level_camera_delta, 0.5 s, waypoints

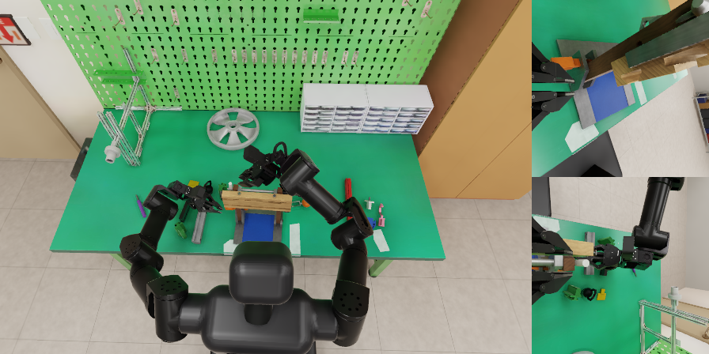R -94 1073 669, -73 67 8, 9 -2 100, 23. L -214 1295 655, 77 62 -14, -30 16 -94, 12. Camera 1428, 0 84 54, 100 0 0

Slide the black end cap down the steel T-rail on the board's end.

R500500500500500500501 L463509486525528519516
